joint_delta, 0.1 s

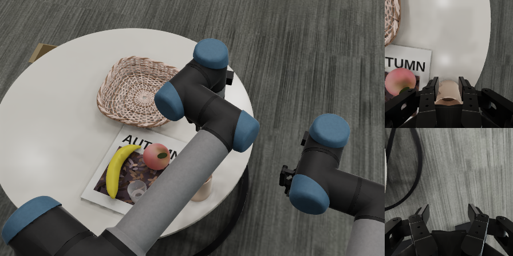R joints -198 -101 99 -87 -90 0, 429 -248 142, 0 0 -100, -30 -95 0, 60. L joints -215 -70 62 -81 -90 -26, 594 -1 166, 0 0 -100, -16 -99 0, 32. Camera -123 -20 1208, 57 5 -82, 8 -100 0

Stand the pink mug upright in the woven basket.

R501501500499500501501 L495487517494500495499
